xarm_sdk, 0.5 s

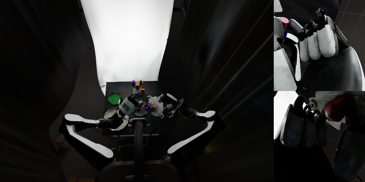R 354 -138 216, -40 80 45, -90 -43 -4, 26, tips 39 97 69, 43 48 76, 23 76 1, 39 72 -12, 53 71 -25. L 354 -29 266, 9 -95 -31, 18 -29 94, 10, tips 34 -90 73, 36 -57 80, 15 -76 10, 30 -76 -4, 44 -76 -15. Camera -127 35 1157, 54 -3 -84, -4 -100 1
right.set_servo_cartesian([353.6, -138.1, 215.9, -5.5, 62.9, 110.5])
right.set_gripper_position(229)
right.move_thumb(39.5, 97.0, 68.6)
right.move_index(43.3, 47.8, 76.4)
right.move_middle(23.1, 75.8, 0.6)
right.move_ring(38.7, 72.1, -11.8)
right.move_little(53.3, 71.1, -24.9)
left.set_servo_cartesian([354.1, -29.4, 265.6, 108.0, 8.5, 8.2])
left.set_gripper_position(94)
left.move_thumb(33.6, -90.3, 73.4)
left.move_index(35.9, -57.0, 79.6)
left.move_middle(14.8, -76.5, 9.8)
left.move_ring(30.5, -76.3, -3.8)
left.move_little(43.9, -76.4, -14.8)

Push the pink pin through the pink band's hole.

right.set_servo_cartesian([352.9, -136.9, 215.9, -5.1, 62.6, 110.9])
right.set_gripper_position(0)
right.move_thumb(39.9, 96.9, 68.2)
right.move_index(43.3, 47.5, 76.5)
right.move_middle(23.1, 75.8, 0.5)
left.set_servo_cartesian([360.1, -26.1, 264.3, 107.7, 9.1, 7.4])
left.set_gripper_position(0)
left.move_thumb(33.7, -90.9, 73.5)
left.move_index(35.9, -56.9, 79.6)
left.move_middle(14.8, -76.5, 9.9)
left.move_ring(30.5, -76.3, -3.7)
